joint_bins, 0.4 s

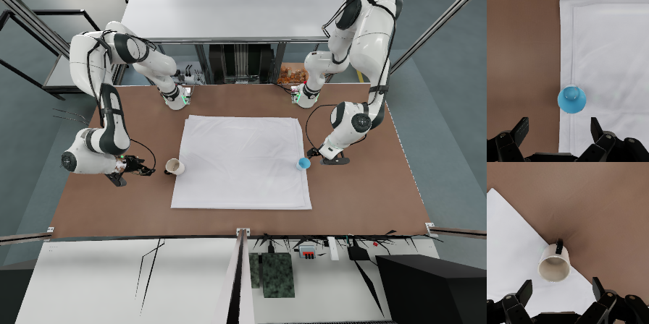R joints -5 26 1 -89 10 100 33, 612 -521 214, -25 17 -95, -63 -78 2, 89. L joints -7 8 -4 -117 1 125 -11, 572 434 216, 1 0 -100, -1 -100 0, 89. Camera 871 19 1034, -32 -1 -95, 1 100 -1

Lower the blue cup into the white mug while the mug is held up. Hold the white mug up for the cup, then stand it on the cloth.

125 142 128 128 140 135 136 255 126 138 128 120 128 144 123 255
